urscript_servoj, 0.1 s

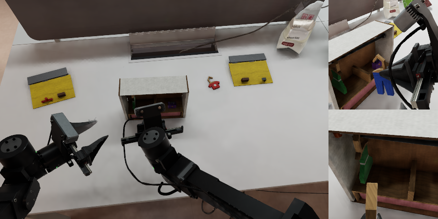R joints 42 120 83 12 26 20, 484 37 130, 88 23 -41, 19 -97 -13, 7. L joints 0 91 51 25 51 16, 422 160 202, 57 -80 -17, -82 -58 -2, 50. Camera 155 7 756, 50 -3 -87, -8 -100 0
servoj([0.7375, 2.0976, 1.4461, 0.2114, 0.4473, 0.3407]) # right
rq_move(235) # right
servoj([0.0042, 1.5932, 0.8837, 0.4390, 0.8975, 0.2775]) # left
rq_move(110) # left

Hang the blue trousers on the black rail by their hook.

servoj([0.7809, 2.1704, 1.4304, 0.4096, 0.6284, 0.2643]) # right
rq_move(255) # right
servoj([0.0065, 1.6003, 0.8832, 0.4279, 0.9054, 0.2773]) # left
rq_move(108) # left
